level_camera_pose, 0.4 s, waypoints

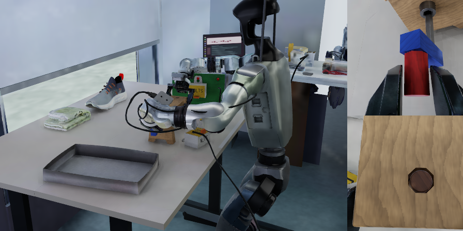R 14 460 1457, -20 75 -63, -95 -1 30, 73. L -77 448 1197, -6 58 81, 83 49 -28, 18. Camera 549, 0 33 94, 100 0 0
R504615614480575437405499530073 L481612549494558581583549472018

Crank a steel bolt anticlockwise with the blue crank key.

R504616615479576439405499532033 L481612547494557582583548472000
